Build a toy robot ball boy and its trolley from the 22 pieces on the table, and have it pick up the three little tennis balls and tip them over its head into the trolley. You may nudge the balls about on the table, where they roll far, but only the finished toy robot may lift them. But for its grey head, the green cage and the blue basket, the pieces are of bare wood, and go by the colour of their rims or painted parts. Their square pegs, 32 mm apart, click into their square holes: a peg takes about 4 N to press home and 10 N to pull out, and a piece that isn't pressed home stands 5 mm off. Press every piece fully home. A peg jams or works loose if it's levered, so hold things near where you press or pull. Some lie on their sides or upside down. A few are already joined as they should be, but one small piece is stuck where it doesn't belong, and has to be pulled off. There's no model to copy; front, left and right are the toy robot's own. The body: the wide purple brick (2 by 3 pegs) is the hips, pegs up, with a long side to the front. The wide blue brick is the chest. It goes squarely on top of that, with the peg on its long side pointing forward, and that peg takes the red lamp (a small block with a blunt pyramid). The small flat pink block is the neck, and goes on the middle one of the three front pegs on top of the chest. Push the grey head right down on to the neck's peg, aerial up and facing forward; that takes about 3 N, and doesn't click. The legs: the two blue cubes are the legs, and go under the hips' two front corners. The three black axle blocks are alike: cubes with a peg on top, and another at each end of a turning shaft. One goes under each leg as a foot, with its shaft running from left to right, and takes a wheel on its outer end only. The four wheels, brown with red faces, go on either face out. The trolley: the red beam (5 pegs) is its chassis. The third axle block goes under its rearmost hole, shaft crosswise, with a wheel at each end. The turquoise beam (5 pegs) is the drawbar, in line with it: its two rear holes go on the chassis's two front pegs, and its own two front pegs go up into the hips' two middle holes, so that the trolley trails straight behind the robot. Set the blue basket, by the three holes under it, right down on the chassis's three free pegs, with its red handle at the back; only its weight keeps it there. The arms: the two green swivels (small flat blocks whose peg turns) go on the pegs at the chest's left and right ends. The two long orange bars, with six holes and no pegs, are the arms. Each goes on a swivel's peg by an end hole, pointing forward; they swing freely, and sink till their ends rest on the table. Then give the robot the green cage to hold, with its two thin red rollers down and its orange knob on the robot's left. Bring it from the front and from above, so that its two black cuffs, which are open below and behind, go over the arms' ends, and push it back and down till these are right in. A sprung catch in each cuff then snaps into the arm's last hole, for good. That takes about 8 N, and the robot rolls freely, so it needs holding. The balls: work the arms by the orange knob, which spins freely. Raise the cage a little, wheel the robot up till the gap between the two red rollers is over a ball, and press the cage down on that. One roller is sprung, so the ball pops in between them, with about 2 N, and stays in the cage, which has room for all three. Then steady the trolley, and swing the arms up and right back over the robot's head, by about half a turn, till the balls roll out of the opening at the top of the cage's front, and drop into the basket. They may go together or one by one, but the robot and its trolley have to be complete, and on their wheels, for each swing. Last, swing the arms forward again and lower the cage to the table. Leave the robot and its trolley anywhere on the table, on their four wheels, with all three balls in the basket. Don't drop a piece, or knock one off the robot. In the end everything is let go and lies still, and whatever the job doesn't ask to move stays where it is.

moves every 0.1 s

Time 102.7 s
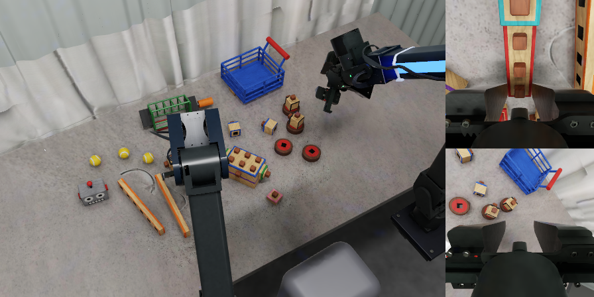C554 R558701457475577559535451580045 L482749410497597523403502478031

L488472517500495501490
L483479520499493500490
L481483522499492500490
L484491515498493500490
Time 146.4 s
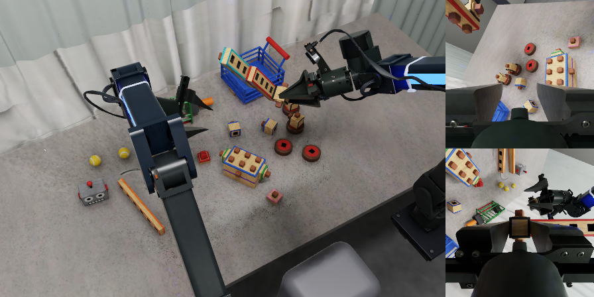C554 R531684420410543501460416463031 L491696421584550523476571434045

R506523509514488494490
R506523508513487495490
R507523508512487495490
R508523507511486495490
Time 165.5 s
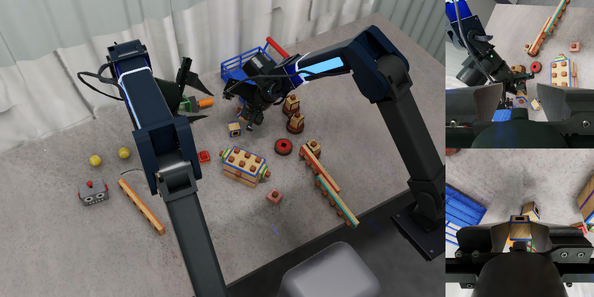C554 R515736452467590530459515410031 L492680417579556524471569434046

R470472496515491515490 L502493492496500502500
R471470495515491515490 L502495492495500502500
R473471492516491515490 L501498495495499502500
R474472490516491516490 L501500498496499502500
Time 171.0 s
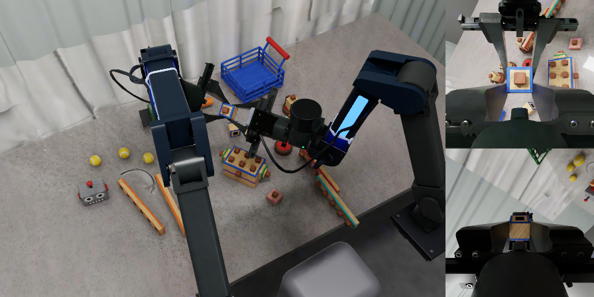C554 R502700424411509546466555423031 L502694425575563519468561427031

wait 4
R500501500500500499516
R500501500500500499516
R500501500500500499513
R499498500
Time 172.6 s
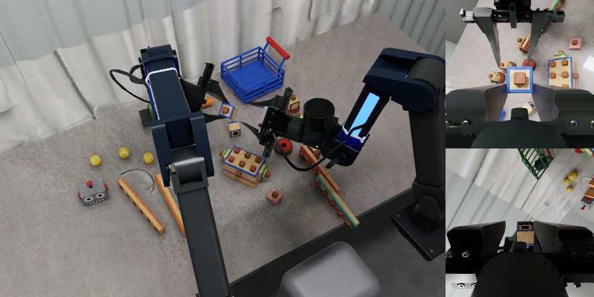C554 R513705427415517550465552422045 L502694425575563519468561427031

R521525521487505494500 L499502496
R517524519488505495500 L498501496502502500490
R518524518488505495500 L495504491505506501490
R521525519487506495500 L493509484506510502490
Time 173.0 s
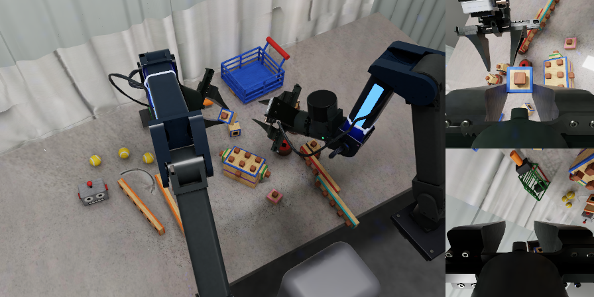C554 R520713435421530553462543418045 L501697422576563517464562430031

R521524518487506495500 L493510482506511503490
R522524516487506496500 L494510480507513503490
R524525515486506496500 L494510477508514502490
R522523513487506497500 L494509479507512501490
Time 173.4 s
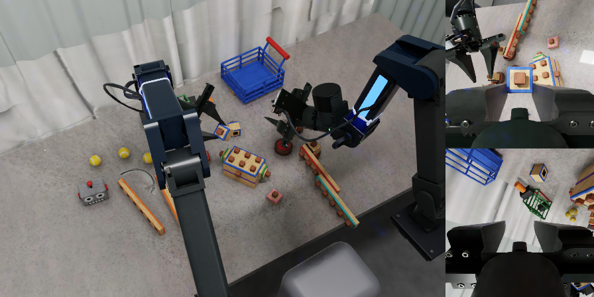C554 R530720442428543555456533417045 L499702414576564510453566441031

R523522511487506498500 L494509478508512501490
R525523511485507498500 L496509476509514500490
R522519510487506498500 L496508480508512500490
R524519507487506498500 L497507477508512500490
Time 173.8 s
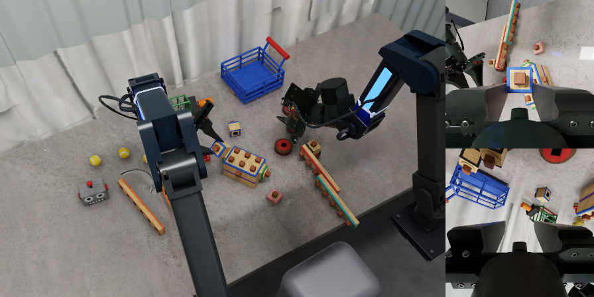C554 R539727447435553554449522417045 L497706405577563504445570455031

R527521506485507499500 L498507473508514499490
R523518505487506499500 L497505479507512499490
R522517503487506500500 L498505479507511499490
R522516502487507500500 L501505479507511498490
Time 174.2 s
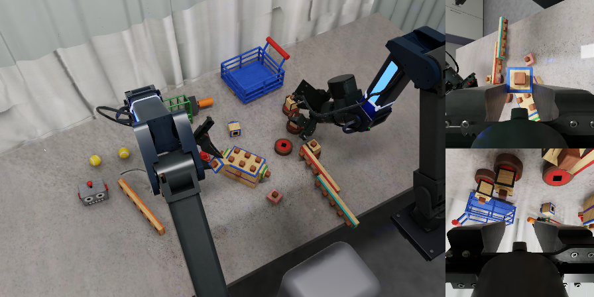C554 R548732449441562551442510419045 L497709396578562498441574469031

R522515502488507500500 L500504481507510498490
R516514501490505501500 L502504488506507498490
R512513501491504501500 L503503493505505499490
R510511501492504501500 L504503496504504499490
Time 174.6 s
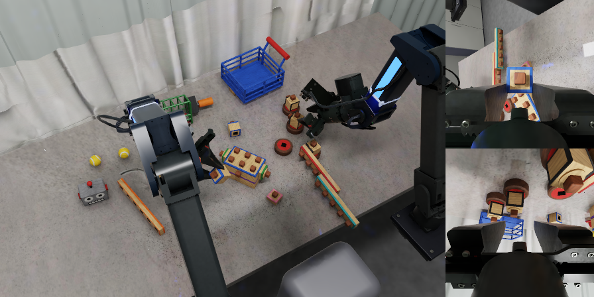C554 R554737451445568548436502423045 L497712391579561495440577478031

R507509501493503501500 L504502497503504499490
R505507499495502501500 L504500498502503499490
R502507499496501501500 L505501500
R500508501497501501500 L506503501
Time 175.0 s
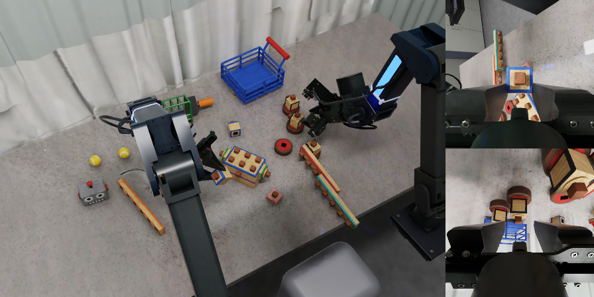C554 R556739451446570546433498425045 L498713391579561495439577482031

R499509502497501501500 L507504502
R499508502497501501500 L507503502
R500506502 L506502501
R500504500 L504500500
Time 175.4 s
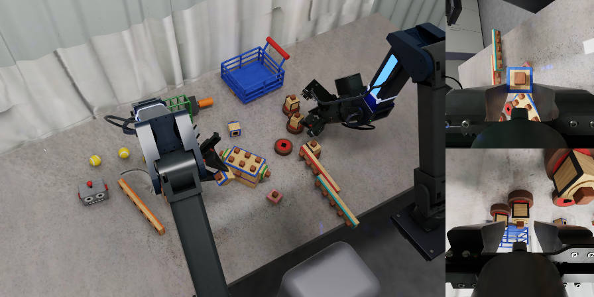C554 R556741452447571545433497426045 L500714392579561494439577483031

R499502499 L503499500
R499501499 L502498500
R499501498 L502498500
R499501498 L502498500
R499501498 L502498500
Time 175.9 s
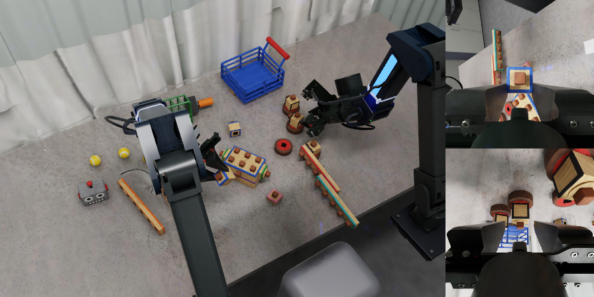C554 R556741452446571545433496426045 L500714392579561494439577482031

L502498500
hold
hold
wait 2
R497505502
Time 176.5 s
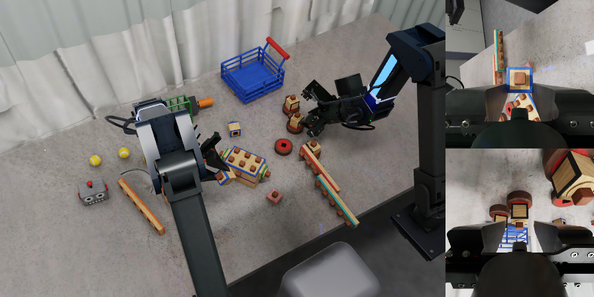C554 R556742452446571545433495426045 L500714392580560494440578482031

R494508505
R491509508
R491507509
R495505506
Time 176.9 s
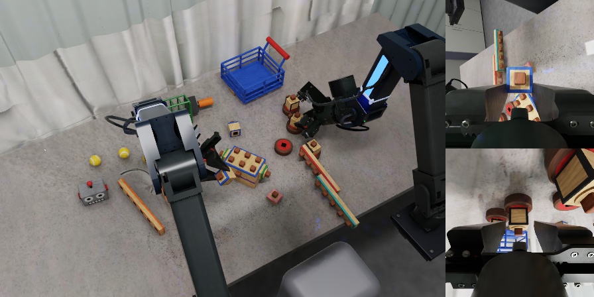C554 R553746454446572543433494426045 L500714392580560494440578482031

R496504505
R496504506
R496504506
R497504505
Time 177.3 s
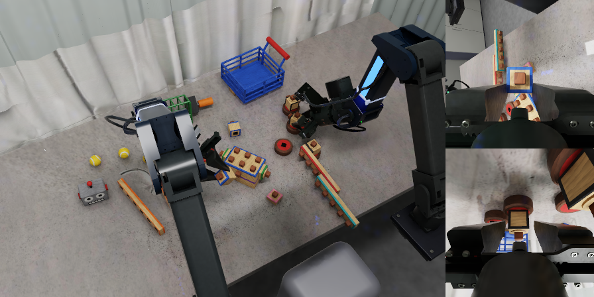C554 R552748455446572544433494426045 L500714392580560494440578482031

R496503505
R496504506
R497503505
R499501503
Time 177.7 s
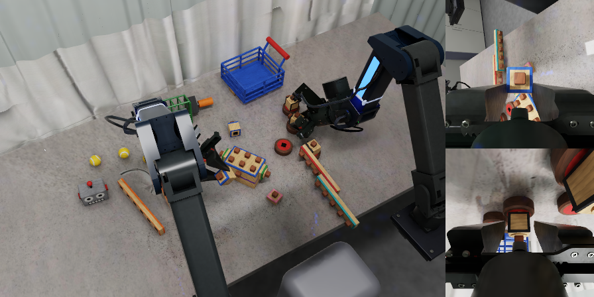C554 R550749456446572544433494426045 L500714392580560494440578482031

R499499502
R499499502502501500460
R499499502502501500460
R500500501501501500469
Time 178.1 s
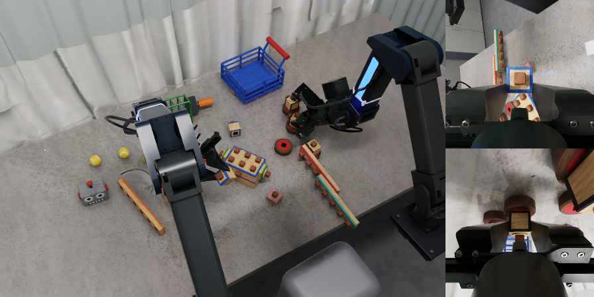C554 R550749457446571545433495426031 L500714392580560494440578482031

R500500501500501500470
R500500501500500500470
hold
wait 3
R498488498
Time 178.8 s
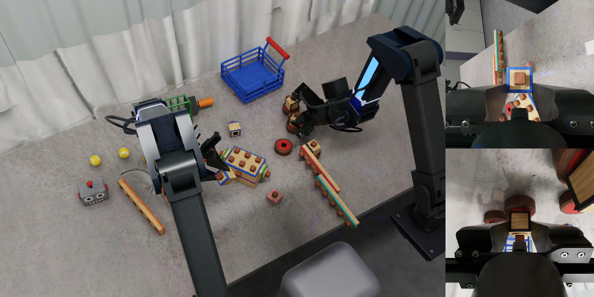C554 R550749457446571545432495427031 L500714392580560494440578482031

R496476497500498500490
R487470495502494503490
R479472492503491505490
R471478486503488508490
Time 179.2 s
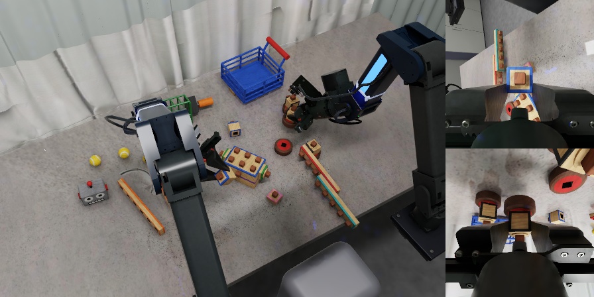C554 R545739455440568542438494422031 L500714392580560494440578482031

R467480485504486509490
R474485489503489508490
R474484488504488508490
R471482485505486509490
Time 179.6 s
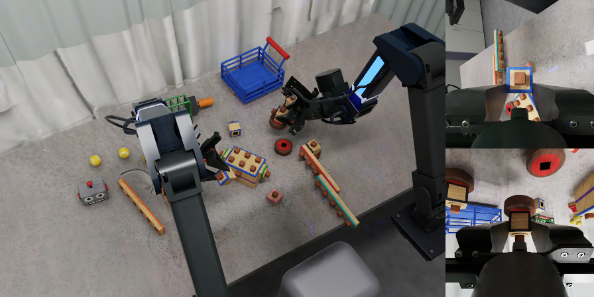C554 R536735449428561534451491413031 L500714392580560494440578482031

R474484486504488508490
R475484483504488508490
R474483481504487509490
R477484483504488508490
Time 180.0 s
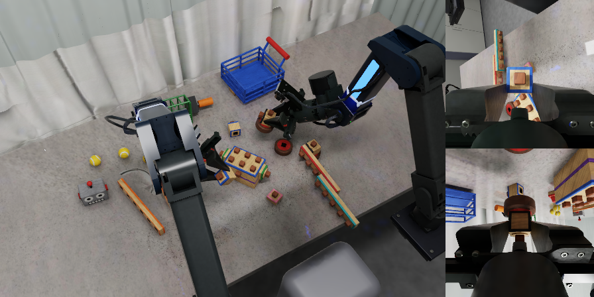C554 R527730443418552524466490407031 L500714392580560494440578482031

R477484481504487508490
R476483478505486509490
R480486481504488508490
R480488478504487508490
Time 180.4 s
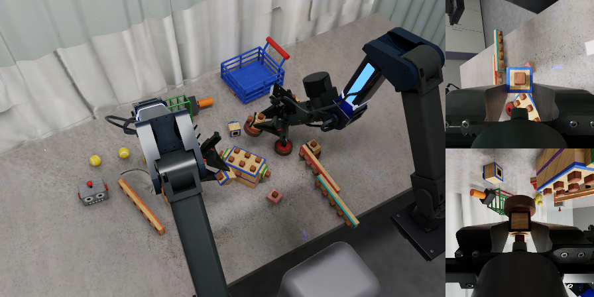C554 R519726436411543513481491402031 L500714392580560494440578482031

R479490474504485509490
R483492479504488508490
R484494477504487508490
R483496473505485509490
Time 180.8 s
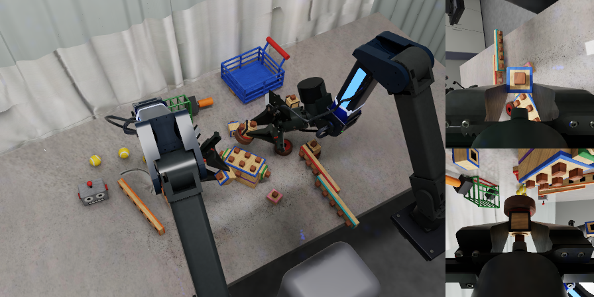C554 R514725427406534500498493400031 L500714392580560494440578482031

R487497478503488507490
R488497476504487508490
R487498471505485509490
R491498476503488507490
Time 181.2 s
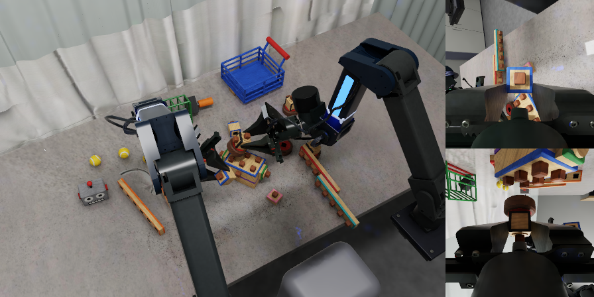C554 R509725418405526485515497401031 L500714392580560494440578482031

R493497474504488507490
R492499469504486509490
R494500475503489507490
R497498477503489506490
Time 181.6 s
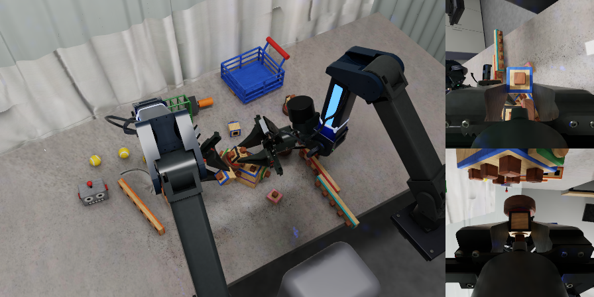C554 R507726408406519472529502404031 L500714392580560494440578482031

R498498478504489506490
R499501476503489506490
R499500482502492505490
R500499486502494504490
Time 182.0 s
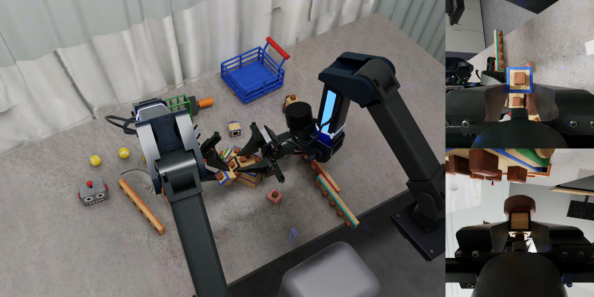C554 R506726402409514462539507408031 L500714392580560494440578482031

R500499488502495503490
R501500488501495503490
R501501489501495502490
R501500490501495502490
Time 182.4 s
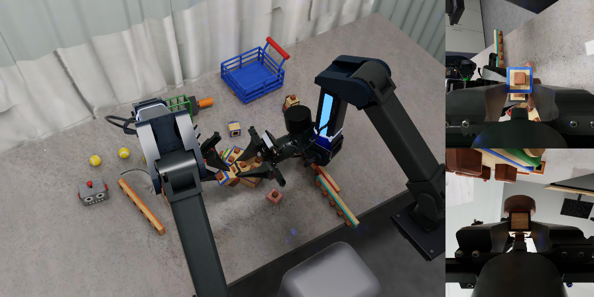C554 R506726398410512457544510411031 L500714392580560494440578482031

R500500490501495502490
R501501490501496502490
R501500492501497502490
R501500495
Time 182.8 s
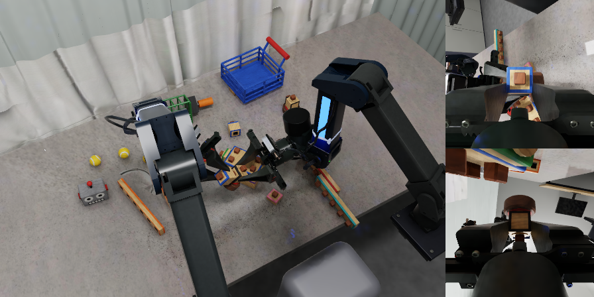C554 R506727396412510454547512413031 L500714392580560494440578482031

R501500497
R501500498
R500500498
R500500498
hold
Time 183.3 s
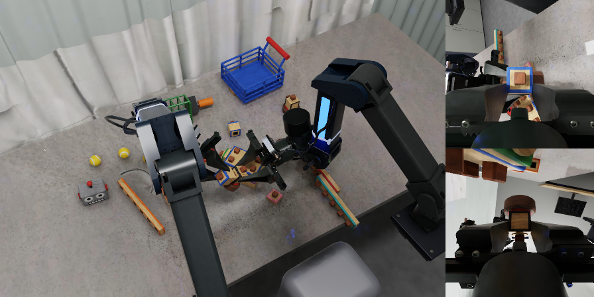C554 R506727395412510453548512413031 L500714392580560494440578482031

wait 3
L500501500
L500502500
L501503501
L502503502
L502503502
L502503503
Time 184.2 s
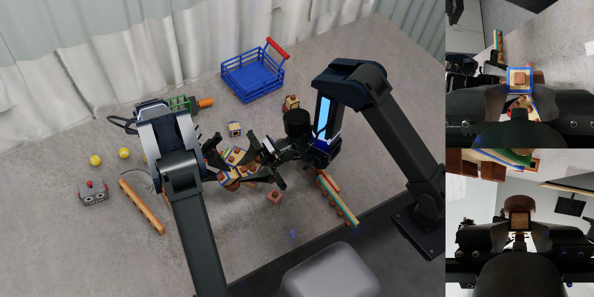C554 R506727395412510453548512413031 L501715392579560494440578482031

L501503503
L501502503
L501502502
L502502502
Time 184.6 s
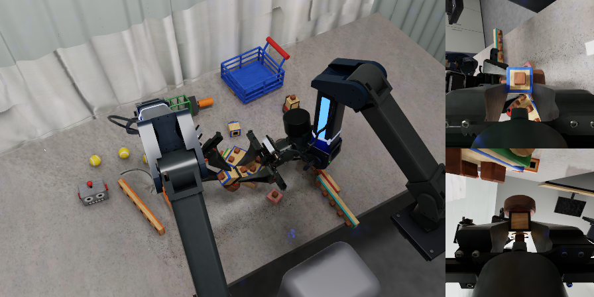C554 R507727395412510453548512413031 L501715393579560494440578482031

L502503502
L501503502
L501502501
hold
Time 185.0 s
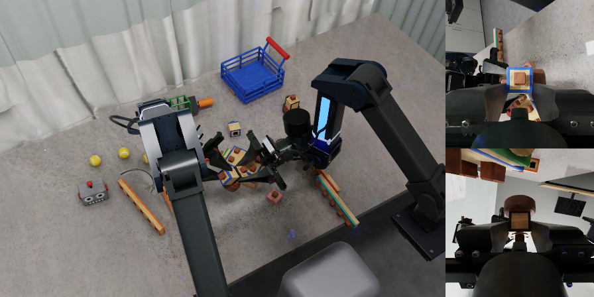C554 R507727395412510453548512413031 L502716393580560494440578482031

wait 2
R500496498501498501490 L501502503503500499490
R499493496502497503490 L503504505504501498490
R498490493502496504490 L504505508504502499490
R498487493503495506490 L505505510504502500490
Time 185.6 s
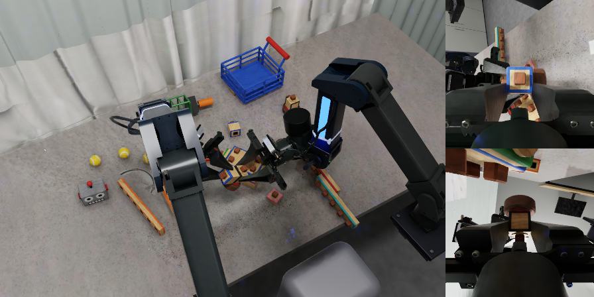C554 R507727396412510453547512413031 L502716394581559494441579483031

R498486492504494507490 L505506509503502501490
R497486491504494507490 L505506508503502501490
R497484489505493507490 L506507509504501502490
R497481487506492509490 L507507510506499502490
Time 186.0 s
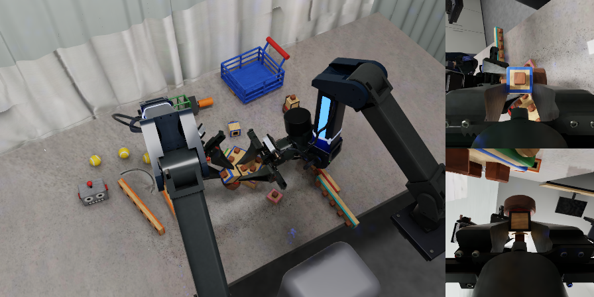C554 R507727396412510454547512413031 L503717395580560494440578483031

R497481487506491509490 L507507511506499502490
R496480487506491510490 L506506511507499500490
R496480486506491509490 L505507511509500499490
R496480486506491509490 L506507511508501499490
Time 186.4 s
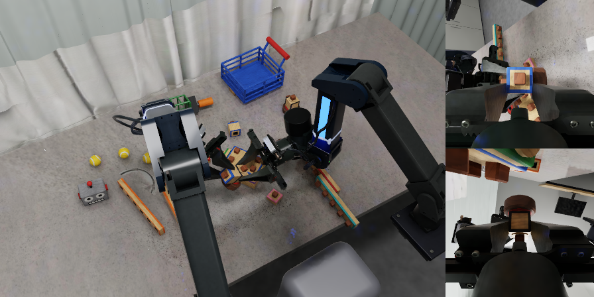C554 R507727396412510453547513413031 L503717395579561496439578483031

R496480486506491509490 L506507511506502499490
R496479487506491509490 L506506511506503499490
R496479486506491509490 L506506510506502499490
R497479485506491509490 L506506509506502499490
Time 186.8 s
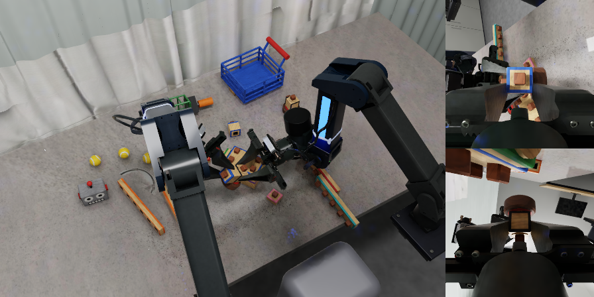C554 R507727396412510454547513413031 L503717395579561496440578484031

R497479485506491510490 L506506509506502499490
R496479485506490510490 L506506509506502499490
R496479485506490510490 L506506509506501499490
R496479485506490510490 L506506509506501499490
R497479485506490510490 L506506510506501499490
R497483488505492508490 L505505508505501500490
R498487490504494506490 L504504506504501500490
R499491493503495505490 L502502504503501500490
R499495496502497503490 L501501502502501500490
R500498498501499501490 L500500500501500500490
R501501500500500500490 L499498498499500500490
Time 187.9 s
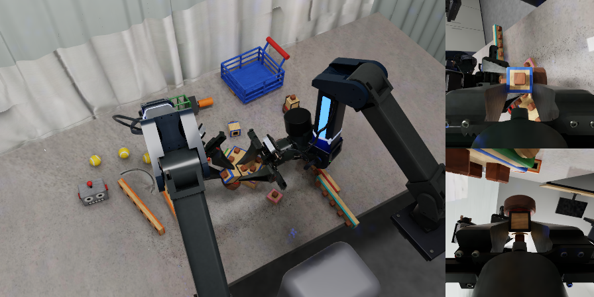C554 R507727396412510454547513413031 L503717395580560496440578484031

R500501500 L499499499500500500516
L499499499500500500516
L499499499500500500513
hold
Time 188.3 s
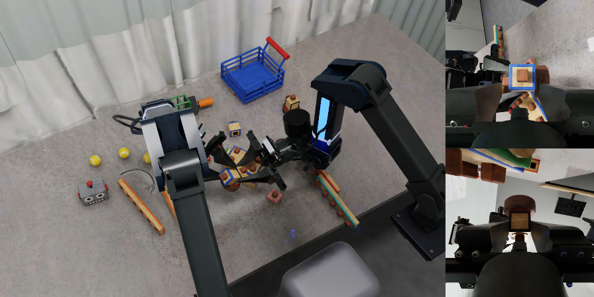C554 R506727395412510453548513413031 L503717395580560496440578484045

hold
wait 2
L489492498
L479484496
L476478487
